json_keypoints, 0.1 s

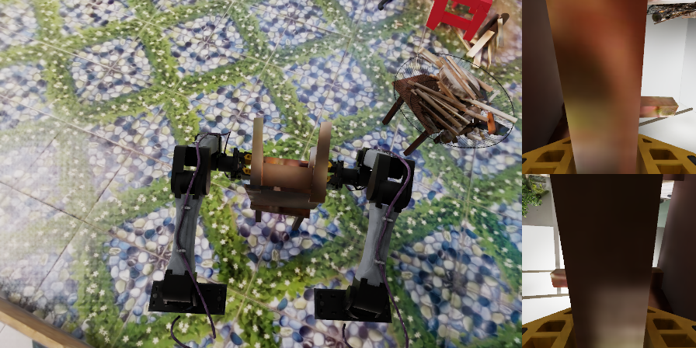R 413 -146 403, 11 99 -7, -99 10 -12, 29. L 421 56 406, -6 -100 -4, 99 -6 10, 28. Camera -9 40 1336, 40 0 -92, 4 -100 2
{"right": {"points": [399.8, -264.5, 411.0, 437.4, -148.0, 405.5, 388.8, -143.0, 399.8]}, "left": {"points": [428.1, 175.4, 411.0, 445.0, 54.2, 408.8, 397.1, 57.2, 404.0]}}

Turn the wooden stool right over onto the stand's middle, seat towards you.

{"right": {"points": [396.6, -263.8, 415.1, 428.5, -146.2, 406.9, 384.3, -142.9, 403.5]}, "left": {"points": [426.4, 175.3, 411.0, 437.7, 54.1, 404.7, 394.9, 57.9, 401.1]}}
